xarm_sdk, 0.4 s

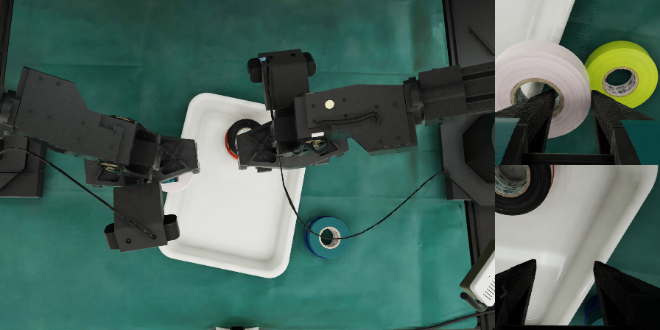R -29 -72 96, 0 2 -100, 15 -99 -2, 42. L -52 134 84, 0 2 -100, -16 99 2, 25. Camera -137 3 676, 16 -3 -99, 1 -100 3
right.set_servo_cartesian([-29.1, -71.7, 95.7, -178.7, -0.2, 8.5])
right.set_gripper_position(525)
left.set_servo_cartesian([-52.2, 133.7, 83.8, 178.9, 0.0, -170.8])
left.set_gripper_position(320)

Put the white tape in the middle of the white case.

right.set_servo_cartesian([-77.9, -118.7, 90.9, -179.5, 0.2, 8.8])
right.set_gripper_position(540)
left.set_servo_cartesian([-63.4, 83.1, 86.2, 180.0, -0.3, -170.7])
left.set_gripper_position(128)
